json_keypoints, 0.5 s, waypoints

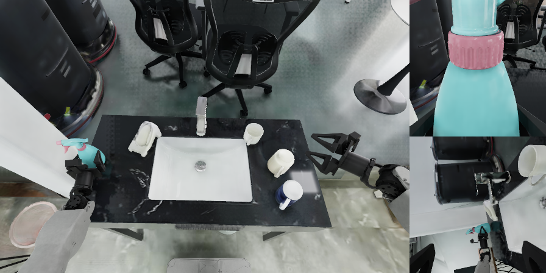R 475 -295 267, 62 75 -22, -15 -16 -97, 88. L 530 509 79, 99 16 -5, 16 -99 0, 72. Base. Head 0 58. Camera 158 59 819, 53 -2 -85, 0 -100 2
{"right": {"points": [400.5, -385.1, 293.5, 483.4, -286.2, 319.6, 467.1, -304.1, 213.9]}, "left": {"points": [411.8, 489.4, 85.5, 537.5, 463.4, 79.3, 522.8, 553.9, 79.4]}, "base": [0.0, 0.0, 0.000], "head": [0.000, 1.019]}

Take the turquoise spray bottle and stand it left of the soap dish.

{"right": {"points": [401.3, -387.1, 295.4, 484.5, -288.5, 322.9, 468.3, -306.0, 215.7]}, "left": {"points": [413.7, 490.3, 72.6, 536.1, 482.6, 66.8, 528.5, 533.5, 66.7]}}
